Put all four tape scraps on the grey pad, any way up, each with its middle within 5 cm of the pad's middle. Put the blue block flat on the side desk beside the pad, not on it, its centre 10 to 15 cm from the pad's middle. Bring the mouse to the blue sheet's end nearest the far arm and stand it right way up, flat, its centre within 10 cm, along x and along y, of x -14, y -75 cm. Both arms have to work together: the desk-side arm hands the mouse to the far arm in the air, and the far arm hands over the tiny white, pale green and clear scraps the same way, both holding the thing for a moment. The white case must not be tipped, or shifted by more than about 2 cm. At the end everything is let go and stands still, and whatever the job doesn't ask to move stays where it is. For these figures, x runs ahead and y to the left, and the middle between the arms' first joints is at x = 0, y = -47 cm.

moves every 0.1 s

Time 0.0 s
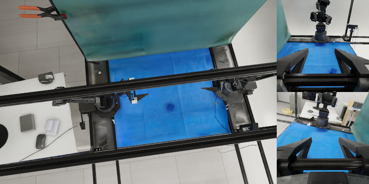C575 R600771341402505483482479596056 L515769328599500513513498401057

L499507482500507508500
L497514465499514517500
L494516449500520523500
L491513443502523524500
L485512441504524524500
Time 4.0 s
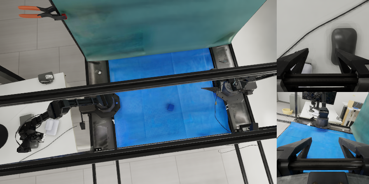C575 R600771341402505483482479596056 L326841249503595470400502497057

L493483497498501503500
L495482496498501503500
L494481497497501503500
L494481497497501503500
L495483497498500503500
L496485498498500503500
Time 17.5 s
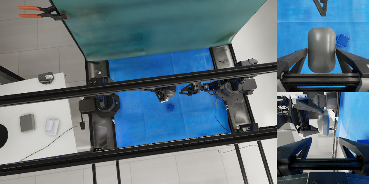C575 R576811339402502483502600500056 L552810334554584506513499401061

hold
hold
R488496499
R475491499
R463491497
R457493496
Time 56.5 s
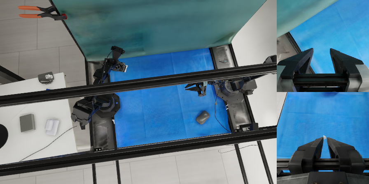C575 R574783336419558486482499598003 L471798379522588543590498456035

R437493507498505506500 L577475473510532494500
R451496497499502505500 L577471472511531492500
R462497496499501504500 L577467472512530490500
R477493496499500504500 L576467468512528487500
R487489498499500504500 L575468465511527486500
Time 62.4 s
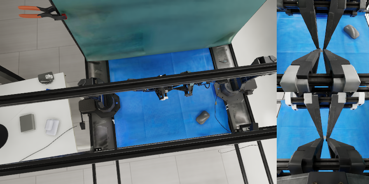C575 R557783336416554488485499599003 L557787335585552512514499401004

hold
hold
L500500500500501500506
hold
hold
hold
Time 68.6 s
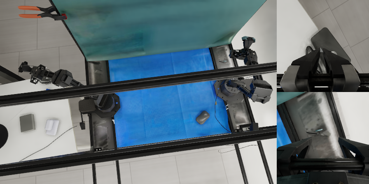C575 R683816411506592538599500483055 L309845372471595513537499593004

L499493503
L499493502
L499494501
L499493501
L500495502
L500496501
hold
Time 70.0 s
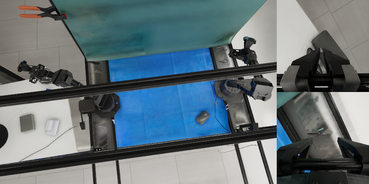C575 R683820411505594533594507465050 L307843372468594514537499593004

R493521504492526512490 L504527498
R493519506493526511490 L506525497498500497500
R494517507493527510490 L507522498498500497500
R494516508493528509490 L507519498499500496500
R493517507493528509490 L507519499499500496500
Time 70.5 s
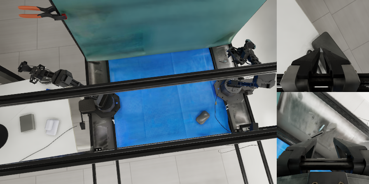C575 R682830411501598517567512426031 L306845372467594514538499593004

R494517508493528507490 L507518499499500496500
R493518508493528506490 L506517497499500497500
R493518507492528505493 L505513499
R493517507492528504500 L503507500
R494516507493527502500 L502505499
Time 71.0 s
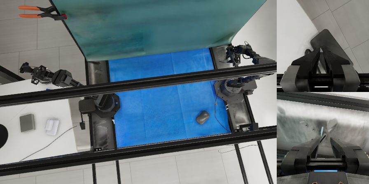C575 R680840412498600503524504403018 L308849372470594513537499593004

R494515506493525501500 L501503499
R495508505496514501500
R497502504499505500500
R498498504
R498497504
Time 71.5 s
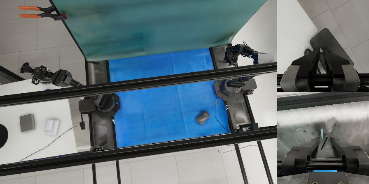C575 R679844412498600498507498400018 L308849372470595513538499593004

R499497503
R499496503
R499496503
R499497502
R500498501
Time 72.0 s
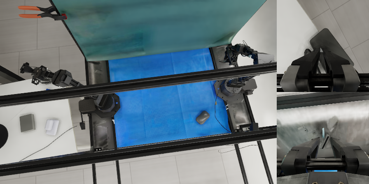C575 R678843413498600498507499400018 L308849372470594513538499593003

hold
hold
hold
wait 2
R501506502 L499499499500500500514
R503513503 L499499501500500500513
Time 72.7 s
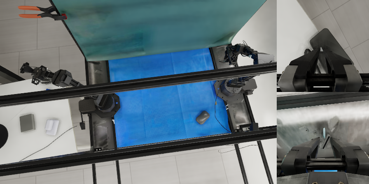C575 R678843413498600500507500400018 L308849372470594513538499593012

R503514502 L500500500500500500508
R502512500
R502510498
R501510497
R501507497
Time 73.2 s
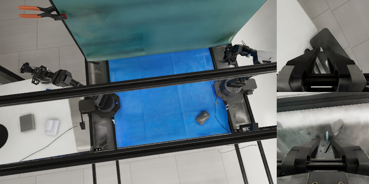C575 R678847415498600500507501400018 L308849372470595513538499593016

R501506496
R502504495 L499498501
R501504495
R501504495
R501504495
R501503495
R501503496
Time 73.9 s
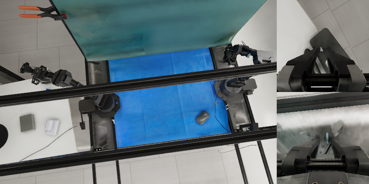C575 R679848415498600500507500400018 L308849372470595513538499593016

R500503496
R500501497
R500501497
R500501497499500500495
R500501497499500500495
R500501496499500500492
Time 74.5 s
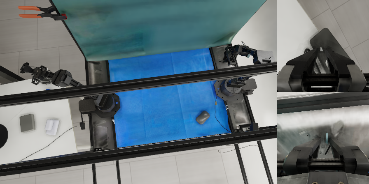C575 R679848415498600500507500400013 L308849372470595513538499593016

R500501497499500500493
R500501497499500500494
R500501498499500500495
R500501498499500500495
R500501498
R500501497
R500501497
R500501498499500500505
R500501498
R500501497
R500501498
R500501498
R500501497
hold
R500501498
R500501497
R500501498
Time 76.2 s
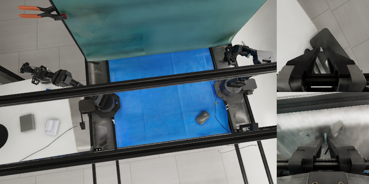C575 R679848414498600500507500400004 L308849372470595513538499593016

R500483498 L502481500500500500513
R500465498 L503461498500500500513
R495445503503491500500 L518440500500502501507
R490434509506482500500 L532430502501503502500
R483442511508474499500 L555441506501506502500
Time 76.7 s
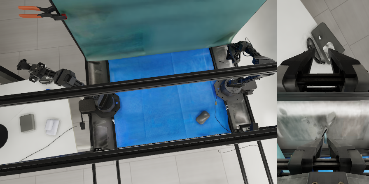C575 R677831413498600499521499402004 L315831372470594514539499592028

R478453512509469499500 L571455510500508501500
R476463512510467499500 L580468510500510501500
R475468511510466499500 L584475509500511500500
R473471511510466498500 L584480504501511500500
R473473511511467498500 L584484501500512501500
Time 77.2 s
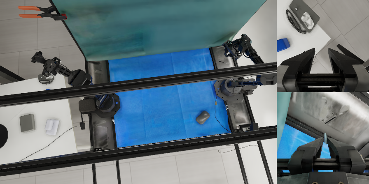C575 R668819414498600508566507426004 L349815376470593520553499585028

R472474509511467498500 L584487499501513501500
R471475508511467498500 L585489498500515500500
R471476507511466498500 L585491495500516500500
R470477506512466498500 L585493492500518500500
R468477505512467498500 L585495496500521500500
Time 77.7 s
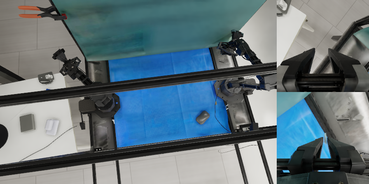C575 R656812415494598517595511470004 L385805377472591531572499569028

R467477505513467499500 L584495501499524499500
R466477503513467499500 L582497513499529499500
R465476502514467499500 L580498522499532499500
R463477500514467499500 L581502522498534499500
R462476499515467500500 L582504517498534500500
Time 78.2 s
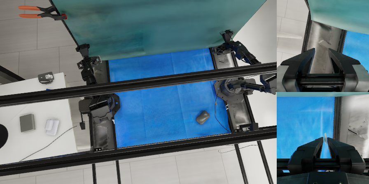C575 R643806413486595527597508523004 L421798385487588545596499529028

R460476495515468500500 L583505508498534500500
R457476492515468501500 L583506502498534500500
R451475486515468503500 L583506493498534500500
R446472481516468506500 L582506486498534500500
R439469471515469510500 L580502478500535500500
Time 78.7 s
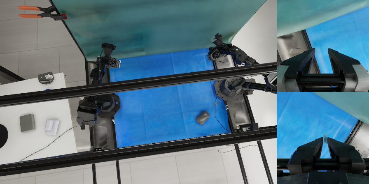C575 R624798406468589534574501567004 L459795385513586549597499476028

R434468463514470513500 L578501472500534500500
R434470453512470515500 L576496469503533498500
R437471447510471515500 L576492469505533497500
R442473441508472515500 L575488469507531495500
R446476437506472516500 L576487468508530493500
